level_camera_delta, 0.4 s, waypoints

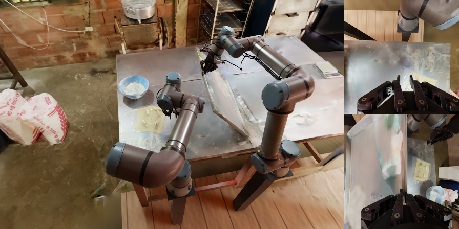R 214 831 1063, -34 94 -4, -94 -34 -9, 6. L 6 930 770, -1 100 3, -98 0 -21, 31. Camera 1167, 0 76 64, 100 0 0

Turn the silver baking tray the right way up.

R418582492503499471494 L399505520497507499505
